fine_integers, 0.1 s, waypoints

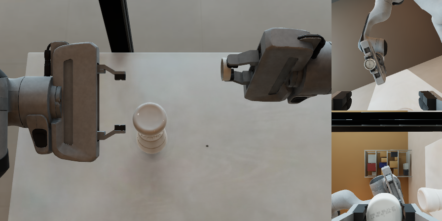R 456 -94 286, 0 100 -1, 0 -1 -100, 37. L 407 95 253, 1 -100 -1, -93 0 -36, 77. Camera 143 14 915, 35 0 -94, 0 -100 0
45632,-9436,28593,-15773,8,48,3703,40747,9540,25251,10219,-14859,14761,7656

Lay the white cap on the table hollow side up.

45722,-9502,28659,-15734,-51,21,0,40748,9340,25451,7370,-17585,17637,7800
